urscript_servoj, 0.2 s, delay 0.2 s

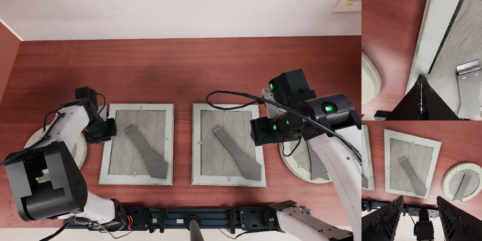R joints 13 76 78 -83 1 5, 235 -197 216, 15 2 -99, 14 -99 0, 66. L joints 13 100 59 -51 0 0, 279 314 34, -2 -1 -100, 23 -97 0, 0. Camera 64 34 795, 34 1 -94, 0 -100 -2
servoj([0.2299, 1.3291, 1.3659, -1.4515, 0.0216, 0.0956]) # right
rq_move(73) # right
servoj([0.2309, 1.7486, 1.0322, -0.8909, 0.0021, -0.0057]) # left
rq_move(255) # left

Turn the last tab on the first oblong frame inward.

servoj([0.2217, 1.2850, 1.4006, -1.5148, 0.0444, 0.2224]) # right
rq_move(71) # right
servoj([0.2236, 1.7803, 1.0099, -0.8692, -0.0039, 0.6728]) # left
